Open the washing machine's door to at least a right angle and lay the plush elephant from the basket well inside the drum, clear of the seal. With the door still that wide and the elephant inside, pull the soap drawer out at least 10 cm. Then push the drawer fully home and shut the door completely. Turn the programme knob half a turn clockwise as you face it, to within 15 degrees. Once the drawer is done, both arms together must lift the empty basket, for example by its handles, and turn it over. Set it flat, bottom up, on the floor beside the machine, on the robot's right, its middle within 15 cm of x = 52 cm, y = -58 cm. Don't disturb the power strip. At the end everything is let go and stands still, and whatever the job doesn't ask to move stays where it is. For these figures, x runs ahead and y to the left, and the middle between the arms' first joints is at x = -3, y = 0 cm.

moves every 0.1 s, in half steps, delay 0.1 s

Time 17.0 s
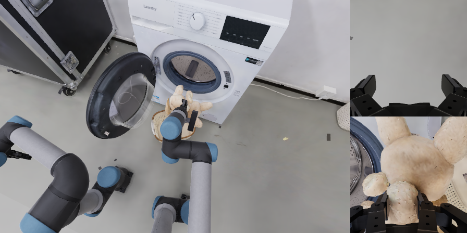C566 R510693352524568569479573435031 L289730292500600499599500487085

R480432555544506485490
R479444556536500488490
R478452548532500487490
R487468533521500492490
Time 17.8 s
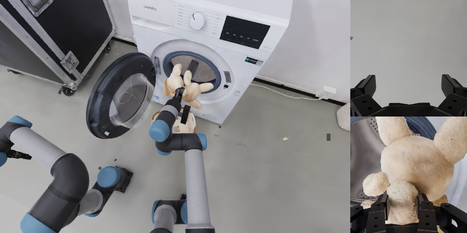C566 R506677365533538587487593464031 L289730292500600499599500487085

hold
R501498512
R504498522
R513500546
R521500565
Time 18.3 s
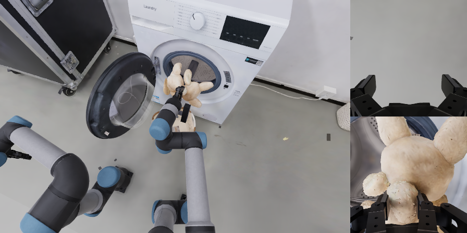C566 R506677368533538587487593464031 L289730292500600499599500487085

R529500587
R532500597
R535502602
R535504600
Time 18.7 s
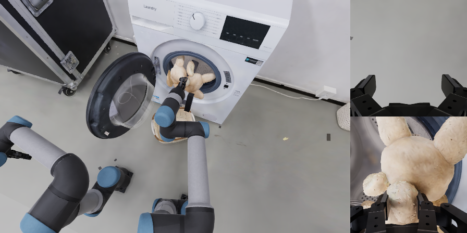C566 R511677383532538587487593464031 L289730292500600499599500487085

R536506596
R535506594
R537506593
R537506593
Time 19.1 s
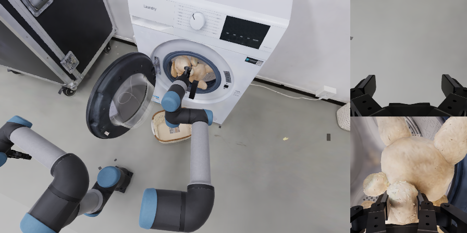C566 R517678400532538587487593465031 L289730292500600499599500487085

R537508593
R535510592
R532520582
R531530572496500501490
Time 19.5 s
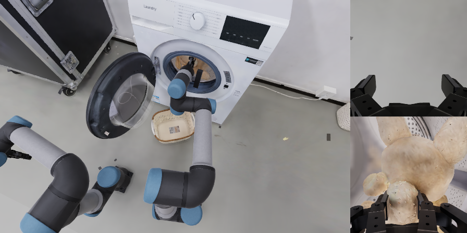C566 R523679416532538587487593465031 L289730292500600499599500487085

R526548555492500502490
R523558545488500503490
R518568534487502506490
R518570532487502506490
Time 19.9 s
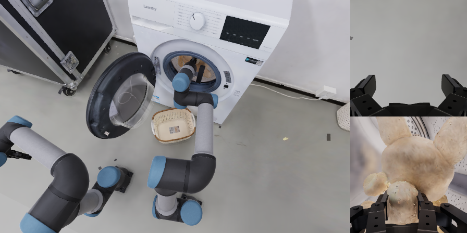C566 R527688426532542585485591460031 L289730292500600499599500487085

R517572530487500506490
R520572532488500503490
R518568528488500503490
R515564525488500503490
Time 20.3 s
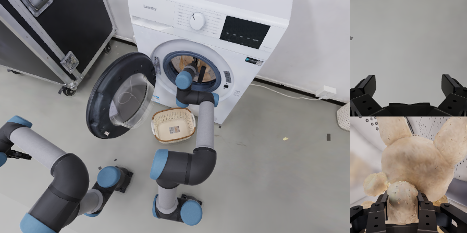C566 R530700432531550581483587454031 L289730292500600499599500487085

R512556520489500505490
R511550516491500505490
R509540510492502502490
R507534509494500502490
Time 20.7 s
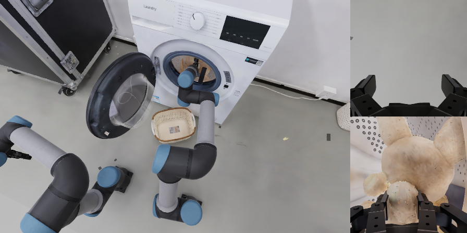C566 R532710435529555578480583448031 L289730292500600499599500487085

R506524507
R504518505
R503512503
R502508501
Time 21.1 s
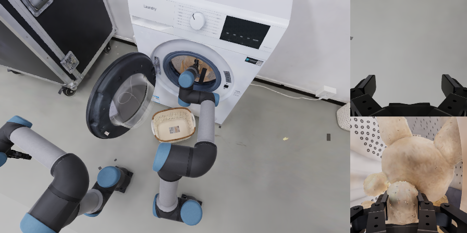C566 R532713436529557577480582447031 L289730292500600499599500487085

R502506501498502501529
R502504499498502501529
R502504501498500501529
R500502500500500500523
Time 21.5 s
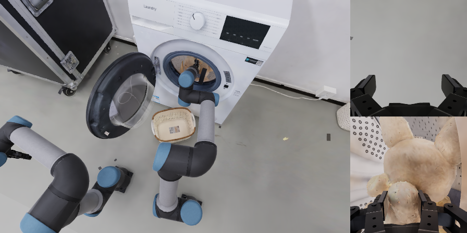C566 R533714436529557577479582446042 L289730292500600499599500487085

R500502500500500500511
hold
hold
hold
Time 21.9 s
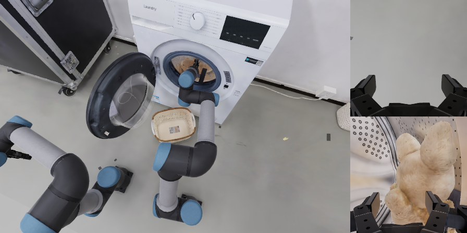C566 R533714436529557577480582447059 L289730292500600499599500487085

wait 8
R499496496
R498490492
R493474481504500499500
R487460470508500498500
R483442455511500495500
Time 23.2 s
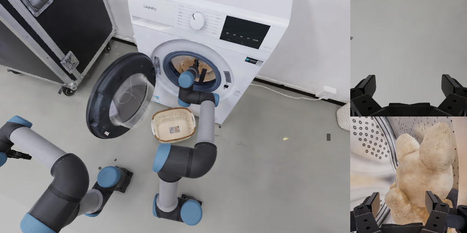C566 R532712434529557577480582447059 L289730292500600499599500487085

R479430448513500494500
R475422434515500494500
R470420425515500496500
R466424410515500496500
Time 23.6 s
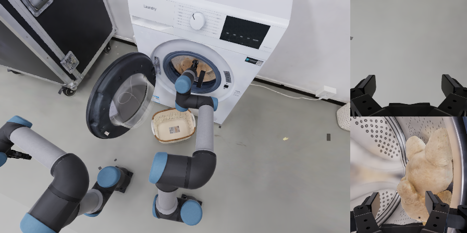C566 R528702424531550581482586453059 L289730292500600499599500487085

R464426402515500496500
R460430391515500494500
R459432385517500493500
R454426384519494495509
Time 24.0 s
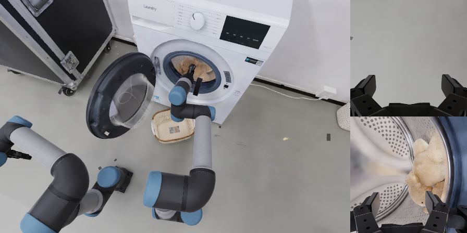C566 R522690406532542585485591461059 L289730292500600500599500487085

R452420391523490493509
R445404403527480492517
R441396411533474491509
R435382427535466492510
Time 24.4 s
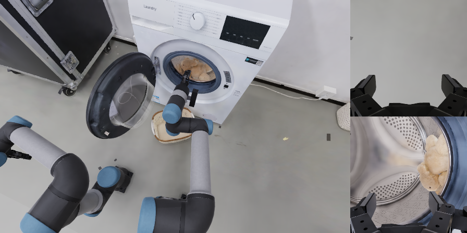C566 R513676388527528592492596473072 L289730292500600500599500487085

R435376440537464491500
R433368461533466491505
R434366473531470491500
R434364494525476493506
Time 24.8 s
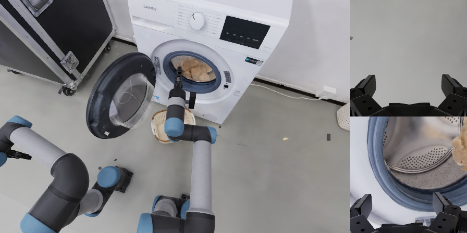C566 R501655378507507600501600493080 L289730292500600500599500487085

R433362507522480496500
R430362518517484495500
R431364522515484496500
R432378532513488496500
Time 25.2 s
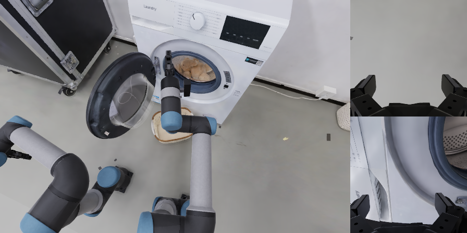C566 R489631380494495600504600506084 L289730292500600500599500487085

R434392540512488497500
R438416551508492498500
R442432558506494498500
R452454557
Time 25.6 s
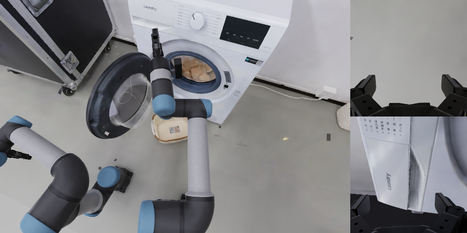C566 R478613389488489599505599512084 L289730292500600500599500487085

R460466551
R474480532
R481486522
R491492507
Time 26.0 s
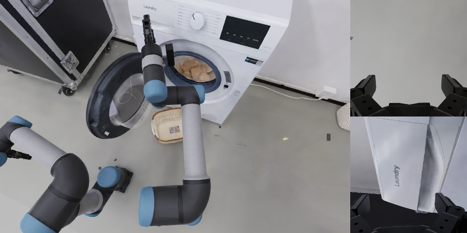C566 R472608397487488598505599513084 L289730292500600500599500487085

R496492501
R499494496
R499494496
R499494496
R499494496
R499494496
R499494498
R499496498
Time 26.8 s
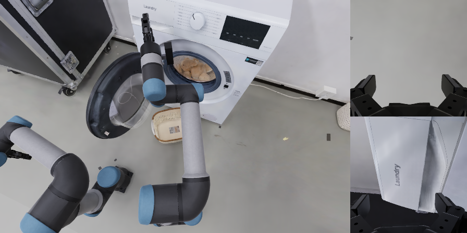C566 R471608398487488598505599513084 L289730292500600500599500487085

hold
hold
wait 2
R503498510
R506498521
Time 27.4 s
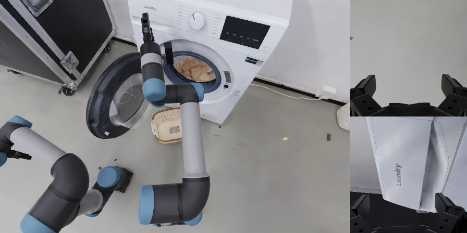C566 R471607398487488598505599513084 L289730292500600500599500487085

R513496546
R519498565
R521498567
R518500557
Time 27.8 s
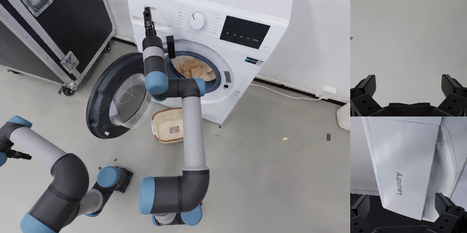C566 R473606406487487598505599513084 L289730292500600500599500487085

R513500538
R510502526
R506504513
R504506507
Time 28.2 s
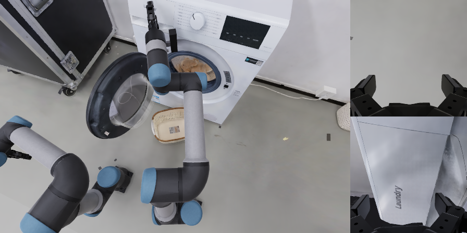C566 R475605412487487598505599513084 L289730292500600500599500487085

R504504505
R504502505
R502494501
R500490500
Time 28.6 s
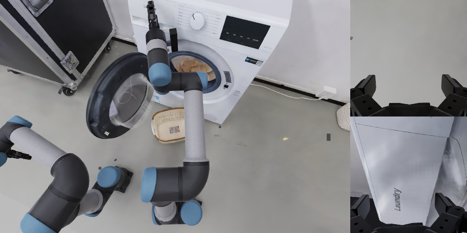C566 R475606412487488598505599513084 L289730292500600500599500487085

R500490500
R500492500
R499494498
R499494496
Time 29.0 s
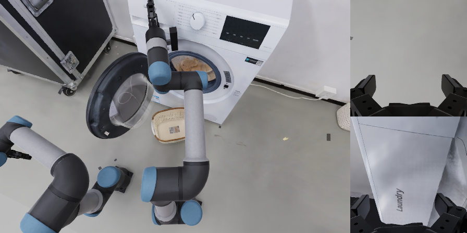C566 R475605412487488598505599512084 L289730292500600500599500487085

R499494496
R499494496
R499494496
R499494496
R499494496
R499494496
R499494496
R499494496
R499494496
R499494496
R499494496
R498494494
R498494492
R495494481
R490494474
R484494459
R482494451
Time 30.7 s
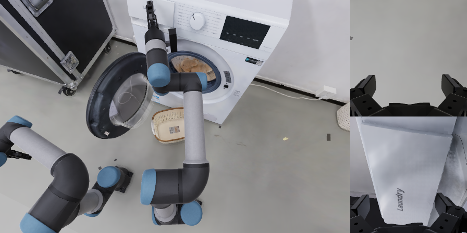C566 R474605410487488598505599512084 L289730292500600500599500487085

R477494442
R477494442
R477494442
R477494442
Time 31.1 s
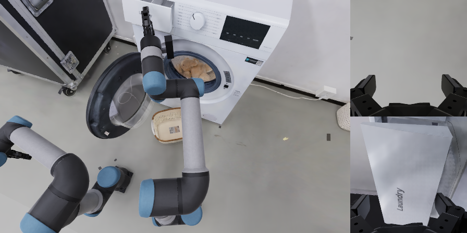C566 R471605401487488599505599512084 L289730292500600500599500487085

R477494440
R477494440
R479494441
R480494443
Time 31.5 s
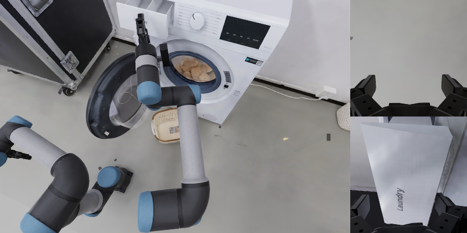C566 R467605392487488599505599512084 L289730292500600500599500487085

R483494455
R488494464
R492494479
R496494487
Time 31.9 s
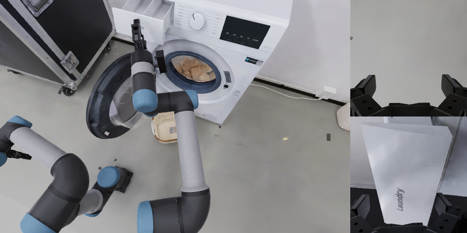C566 R465605385487488599505599512084 L289730292500600500599500487085

R498496494
R498500494
R497508490
R497516490
